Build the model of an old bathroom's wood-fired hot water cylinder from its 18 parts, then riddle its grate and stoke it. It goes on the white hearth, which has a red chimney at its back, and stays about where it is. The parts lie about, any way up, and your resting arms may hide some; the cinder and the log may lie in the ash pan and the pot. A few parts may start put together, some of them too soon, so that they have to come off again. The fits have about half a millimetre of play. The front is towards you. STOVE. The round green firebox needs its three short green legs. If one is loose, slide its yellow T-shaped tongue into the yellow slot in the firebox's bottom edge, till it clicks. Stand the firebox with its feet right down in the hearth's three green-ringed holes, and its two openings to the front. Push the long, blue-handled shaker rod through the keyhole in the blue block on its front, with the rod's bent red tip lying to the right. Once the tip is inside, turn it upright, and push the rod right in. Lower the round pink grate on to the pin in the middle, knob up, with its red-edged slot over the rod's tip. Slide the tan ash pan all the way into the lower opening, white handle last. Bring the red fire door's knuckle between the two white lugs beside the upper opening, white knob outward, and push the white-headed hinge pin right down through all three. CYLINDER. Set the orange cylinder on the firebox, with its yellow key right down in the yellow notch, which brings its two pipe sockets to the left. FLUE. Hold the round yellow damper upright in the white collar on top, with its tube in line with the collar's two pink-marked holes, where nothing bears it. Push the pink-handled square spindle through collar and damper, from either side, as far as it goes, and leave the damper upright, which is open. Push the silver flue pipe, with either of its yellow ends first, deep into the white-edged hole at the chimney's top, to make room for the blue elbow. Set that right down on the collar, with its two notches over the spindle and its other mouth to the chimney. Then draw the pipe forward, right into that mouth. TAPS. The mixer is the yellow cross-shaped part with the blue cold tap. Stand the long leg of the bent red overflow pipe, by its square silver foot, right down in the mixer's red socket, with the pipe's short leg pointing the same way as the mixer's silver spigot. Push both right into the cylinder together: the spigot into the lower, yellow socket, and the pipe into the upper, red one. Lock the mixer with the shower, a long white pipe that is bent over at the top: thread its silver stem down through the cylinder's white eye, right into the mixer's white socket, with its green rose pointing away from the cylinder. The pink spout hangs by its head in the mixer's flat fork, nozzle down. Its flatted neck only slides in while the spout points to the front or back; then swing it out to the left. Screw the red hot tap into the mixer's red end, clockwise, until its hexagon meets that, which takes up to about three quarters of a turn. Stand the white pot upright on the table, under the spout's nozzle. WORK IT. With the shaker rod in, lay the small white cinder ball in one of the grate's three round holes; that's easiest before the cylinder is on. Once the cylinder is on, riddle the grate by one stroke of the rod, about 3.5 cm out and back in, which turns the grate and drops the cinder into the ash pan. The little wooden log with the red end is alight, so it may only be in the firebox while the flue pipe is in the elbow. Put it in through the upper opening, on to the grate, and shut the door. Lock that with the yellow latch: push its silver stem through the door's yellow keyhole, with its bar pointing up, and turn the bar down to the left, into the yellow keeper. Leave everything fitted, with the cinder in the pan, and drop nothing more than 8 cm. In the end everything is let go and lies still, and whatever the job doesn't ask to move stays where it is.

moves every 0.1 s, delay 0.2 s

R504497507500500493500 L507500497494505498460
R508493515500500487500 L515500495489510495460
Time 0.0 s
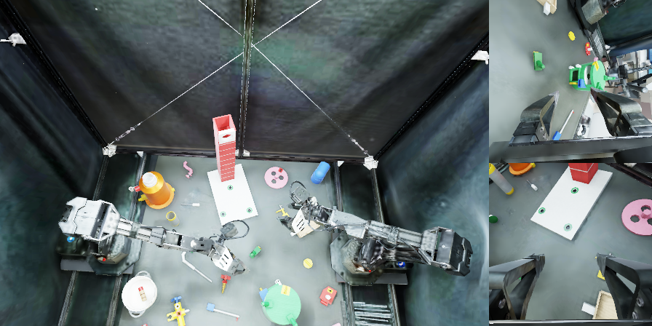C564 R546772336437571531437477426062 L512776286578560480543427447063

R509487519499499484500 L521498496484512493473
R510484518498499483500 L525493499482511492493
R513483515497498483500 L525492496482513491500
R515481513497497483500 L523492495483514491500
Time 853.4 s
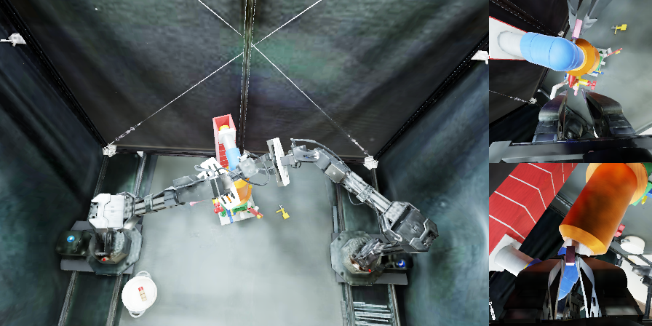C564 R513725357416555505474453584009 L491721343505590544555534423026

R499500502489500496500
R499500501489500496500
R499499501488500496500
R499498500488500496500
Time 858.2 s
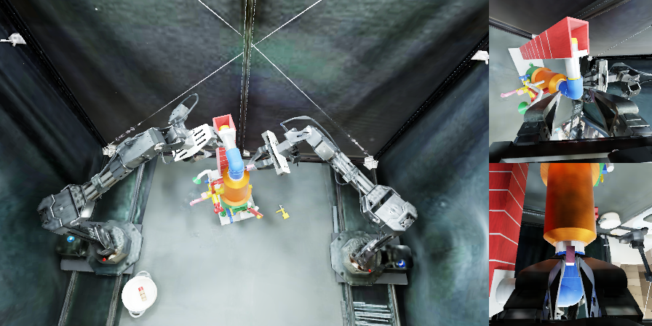C564 R513724356425562477470500595009 L489702364563571532570430517056

L517525512
L515522507
L514520505
L514519504
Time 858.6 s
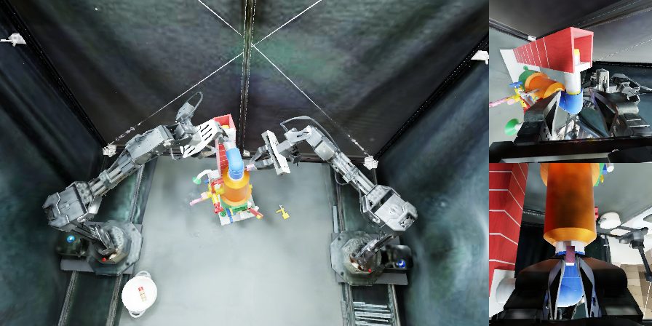C564 R513724356425562477470500595009 L494707369564569533567428520056

L510517503
L509515501
L509514501
L510515501
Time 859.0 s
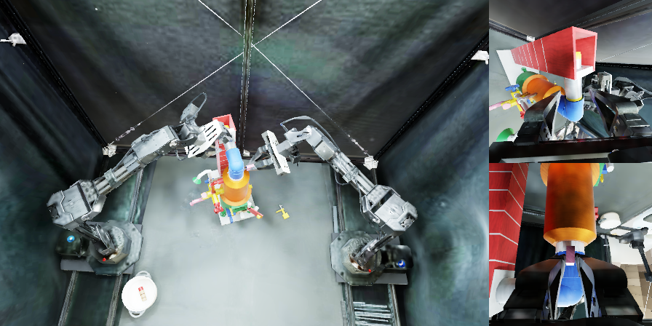C564 R513724356425562477470500595009 L496710371564569533566428521056

L510515501
L507510500
L504506500499501501500
L504505500
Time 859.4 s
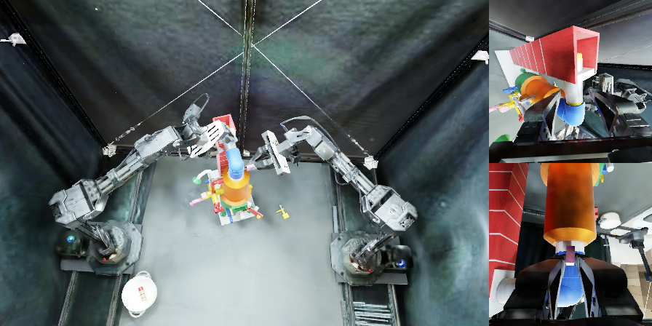C564 R513724356425562477470500595009 L498712372564569533566428521056

L504505499
L504504499
L504504499
L504503499
L504505500
L504505500
L504505499
L504505499
L504505500
L504505500
L504505499
L504505499
L504504500
L504505499
L504505499
L504505500
L504504499
L504505499
L504505500
L504504499
L504505499
L504504500
L503504500
L503503500500501500495
L502502500500500500495
L502502500500501500495
L502503500500500501495
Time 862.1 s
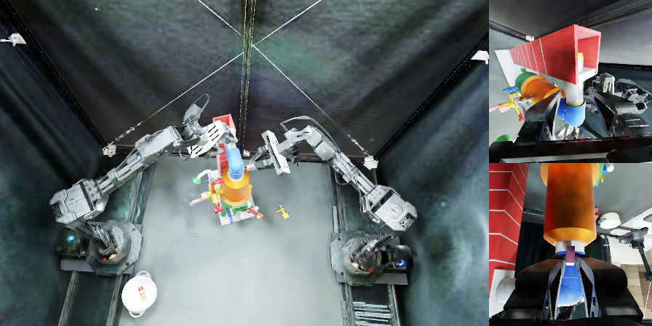C564 R513724356425562477470500595009 L498712372564569533566428521053

L502503499499501501495
L502503500500501501495
L503502500500501500495
L503501500500501499495
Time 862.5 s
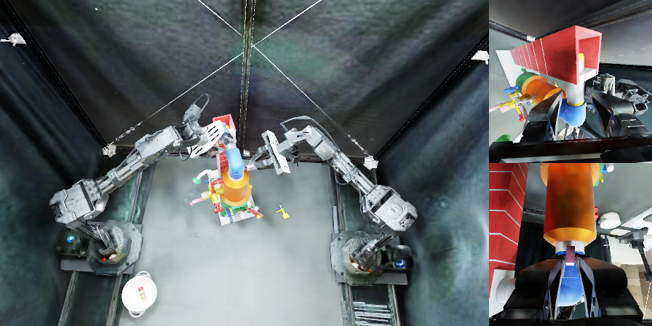C564 R513724356425562477470500595009 L498712372563570533567429522046

L503502500500501500495
L502501500500501500495
L502503500500501500495
L502502500500501500495
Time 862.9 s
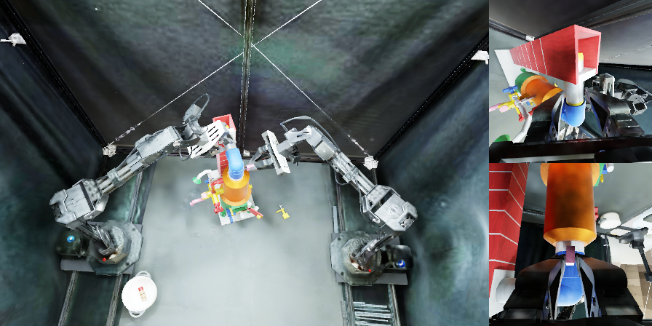C564 R513724356425562477470500595009 L498712372564569533566428522039

L502502500500501500495
L502502500500501500495
L502502500500501500495
L502503500500501501509
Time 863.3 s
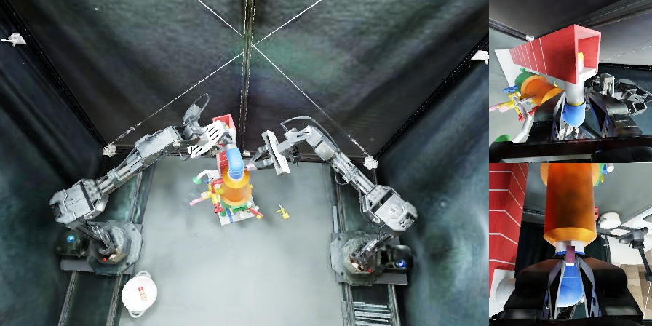C564 R513724356425562477470500595009 L498712372564569533566428522036

L502503500
L502502500
L502502501
L502501500
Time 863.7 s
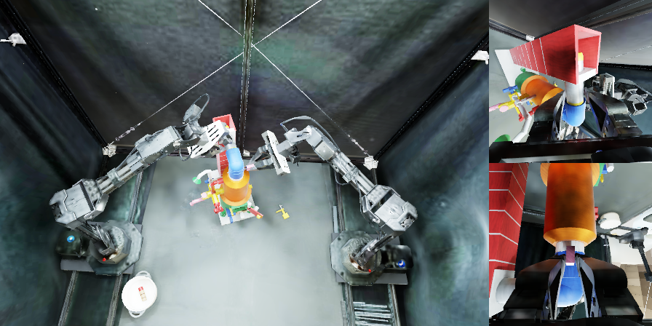C564 R513724356425562477470500595009 L498712372564569533566428522036

L502502500
L502502500
L502502499
L502500498500500500500
L502502497
L503504497
L503503495
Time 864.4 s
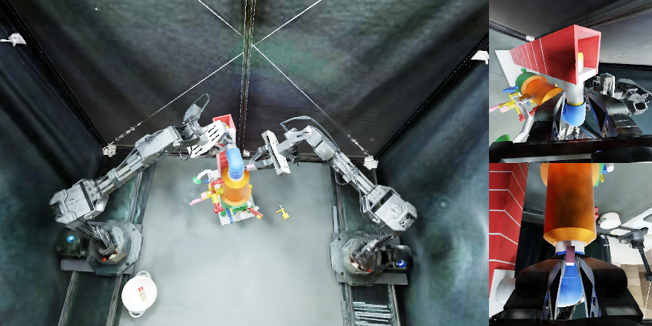C564 R513724356425562477470500595009 L498712372564569533567429521036

L503503494
L503503493
L503501491
L504502493
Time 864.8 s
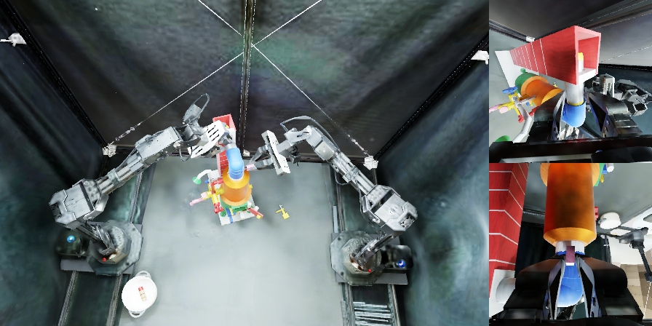C564 R513724356425562477470500595009 L498712372564569534566428522036

L504502493
L503502495
L503502495
L503502495
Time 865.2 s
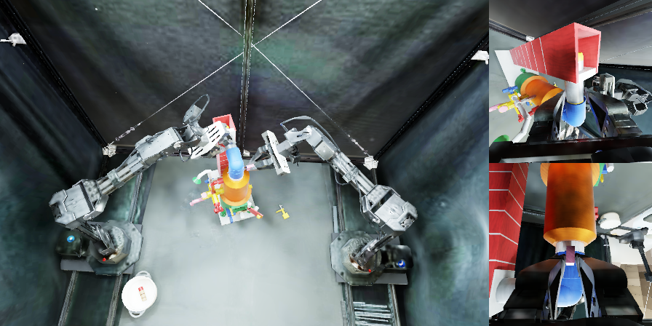C564 R513724356425562477470500595009 L498712372564569534566428522036

L503502495
L502501495
L503502495
L503502495
L502501495
L503502496
L503502496
L503501495
L502501495
L503502495
L503502495
L503502495
L503501496
L502501497
L502501496
L503501496
L502501495
L503500494
L504503493
L504504492
L504504491
L504504491498502501500
L503502494499502501500
L503501495
L503501496
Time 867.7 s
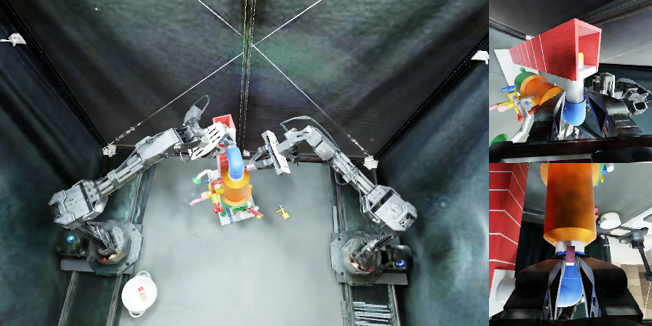C564 R513724356425562477470500595009 L498712371564569534566428522036

L504501497
L504501497
L504502497
L504502498
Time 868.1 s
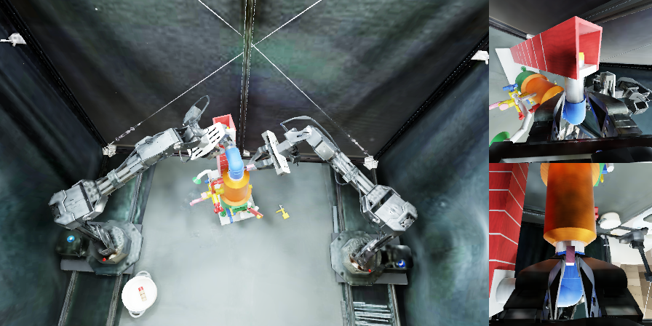C564 R513724356425562477470500595009 L498712371563570533567429522036

L504502497
L504501497
L504502498
L503501498
L503502498
L503501498
L503502498
L503502498
L503501497
L503502498
L503502498
L503501497
L503502498
L503501498
L502502498500500500490
L502504499
L501502500500500500522
L501501500500500500522
L495492497500500500514
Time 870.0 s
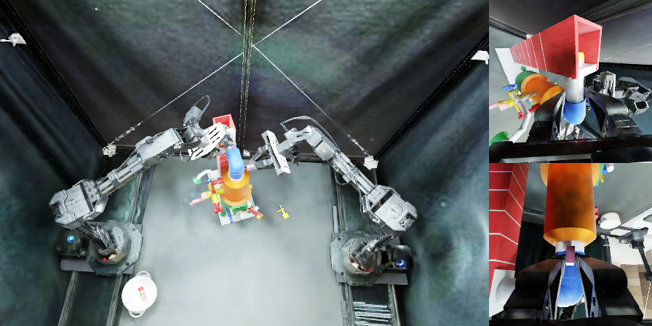C564 R513724356425562477470500595009 L498712370563570533567429522039

L490485493500500499500
L484477491
L479471491
L485480494
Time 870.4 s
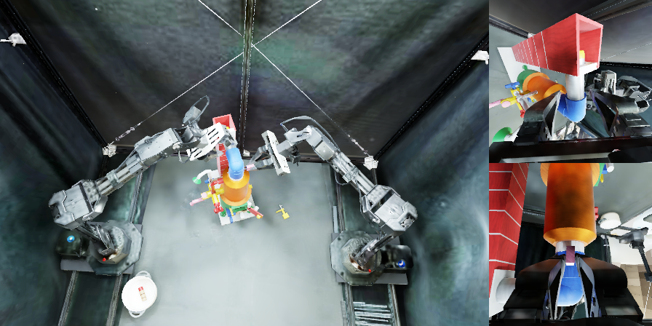C564 R513724356425562477470500595009 L497712369563571532568430522056

L492491498501500500500
L496497501
L497497502
L498497503
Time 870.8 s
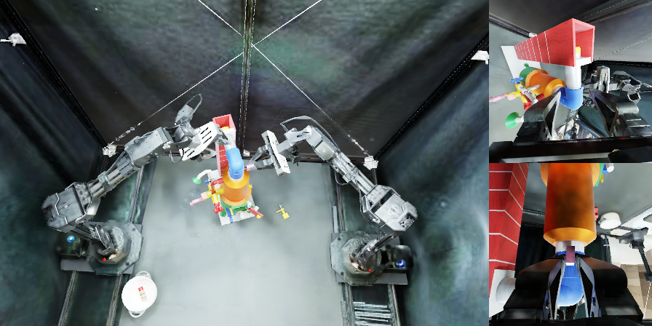C564 R513724356425562477470500595009 L493706366564570532567429522056

L498497502
L498497503
L499498502
L498498502
L498498503
L498498503
L498497503
L498497503
L498498503
L498497503
L498498503
L498498503
L498498503
L498498502
R500500499500500500524 L499495498504502501480
R500501500500500500524 L500492493507504502480
R508492503500501500514 L501490487509507503489
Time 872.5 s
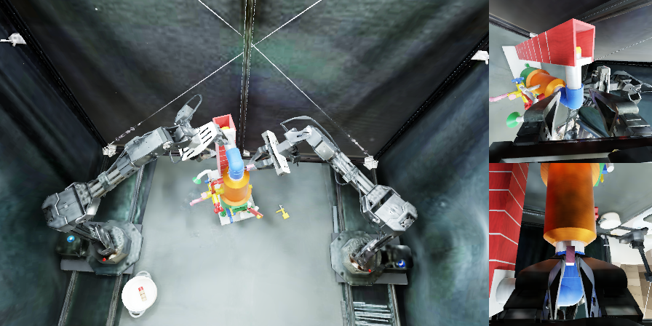C564 R513724356426563477470500595014 L493706366563570532568430521052

R516484506 L501487486510507503500
R525474509 L500487479512510504500
R530469511 L500490470514513506500
R520479507 L499491464514516506500
